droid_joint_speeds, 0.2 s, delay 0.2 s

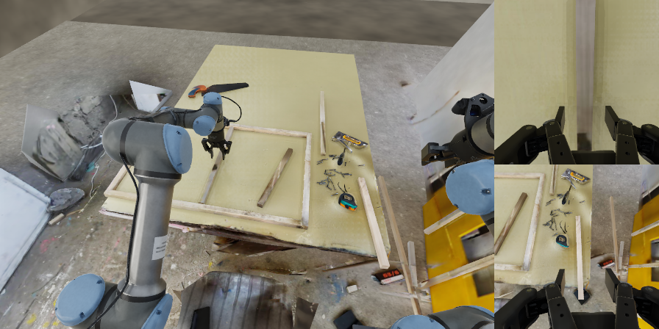R joints -72 -54 -111 -78 83 16, 372 -455 426, 46 1 -89, 0 -100 -2, 53. L joints -93 -137 -70 -66 89 0, 732 219 10, -6 -1 -100, -7 -100 1, 52. Camera -177 -31 935, 68 8 -72, 12 -99 0

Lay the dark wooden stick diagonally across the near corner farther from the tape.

[0.00, 0.00, 0.00, 0.00, 0.00, 0.00, 0.41, 0.00, 0.02, 0.02, -0.04, 0.00, 0.00, 0.40]
